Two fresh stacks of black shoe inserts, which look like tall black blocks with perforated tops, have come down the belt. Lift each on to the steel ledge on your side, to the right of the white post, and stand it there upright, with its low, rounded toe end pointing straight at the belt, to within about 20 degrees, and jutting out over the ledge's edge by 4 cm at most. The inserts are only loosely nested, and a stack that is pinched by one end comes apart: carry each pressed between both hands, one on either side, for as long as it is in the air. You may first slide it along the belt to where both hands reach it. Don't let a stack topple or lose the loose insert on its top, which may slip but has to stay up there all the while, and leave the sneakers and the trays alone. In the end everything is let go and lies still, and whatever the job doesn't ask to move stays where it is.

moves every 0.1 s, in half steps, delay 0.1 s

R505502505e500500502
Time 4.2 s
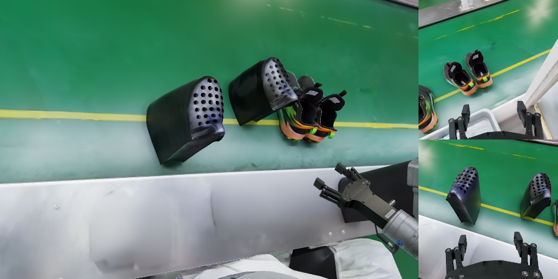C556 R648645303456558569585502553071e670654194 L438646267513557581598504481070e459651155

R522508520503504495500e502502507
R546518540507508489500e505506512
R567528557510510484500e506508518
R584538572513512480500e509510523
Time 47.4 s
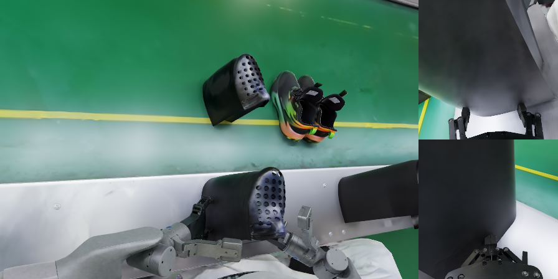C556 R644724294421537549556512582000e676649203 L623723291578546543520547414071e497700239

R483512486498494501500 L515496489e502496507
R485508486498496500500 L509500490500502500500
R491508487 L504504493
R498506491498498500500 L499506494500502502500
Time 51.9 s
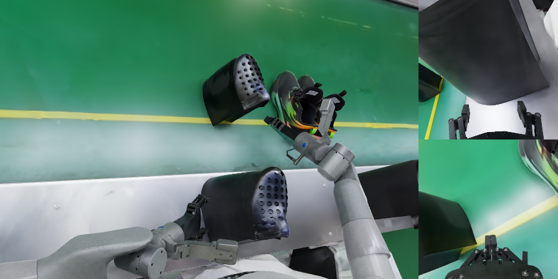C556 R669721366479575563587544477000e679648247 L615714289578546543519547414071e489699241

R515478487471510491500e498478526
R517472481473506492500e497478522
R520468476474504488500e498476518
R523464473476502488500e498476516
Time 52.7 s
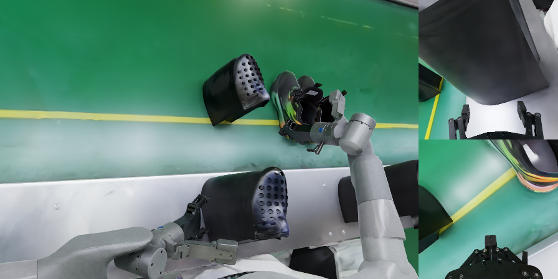C556 R676712355494594532590519460000e678641254 L615714289578546543519547414071e489699241

R525466475488498489500e501484502
R522468478490496491500e502486500
R521472480492496492500e500488500
R517476488496498493500e500490500
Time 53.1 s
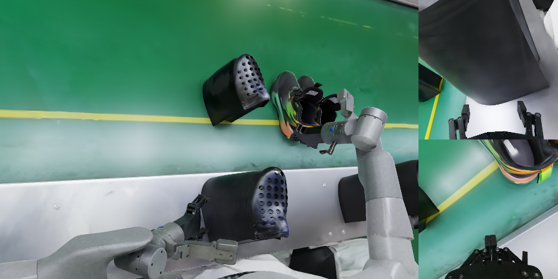C556 R681707349501597523592509461000e678638254 L615714289578546543519547414071e489699241

R513482491497498495500e500492498
R508488494e500494500
R505494497e500498500
hold
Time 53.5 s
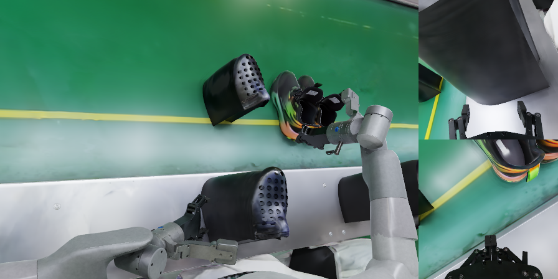C556 R683704348503598522592506462000e678637254 L615714289578546543519547414071e489699241

hold
hold
hold
R500502502e499502504
R492514506500502502500e496504507
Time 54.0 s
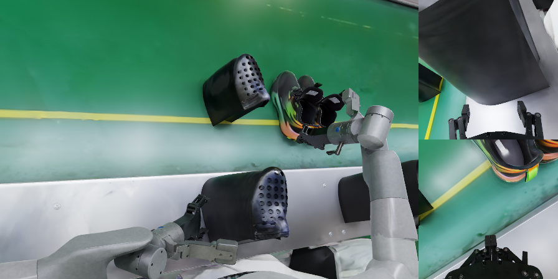C556 R683704347503598522592506462000e678637254 L615714289578546543519547414071e489699241

R487530513500504502500e495504513
R481544520501506502500e494506517
R477552529505508503500e491506520
R475560535507506504500e490506524
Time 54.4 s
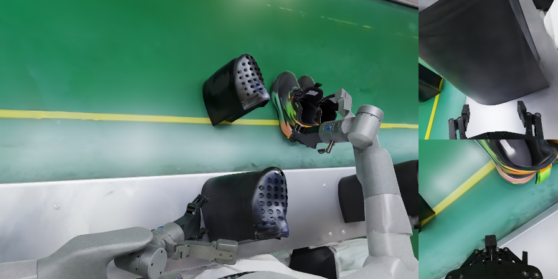C556 R681710351502597522591507459000e677638257 L615714289578546543519547414071e489699241

R476564541510504500500e487504530
R478564548513502497500e484504533
R481560555515498495500e481502535
R484552560518494492500e480500539
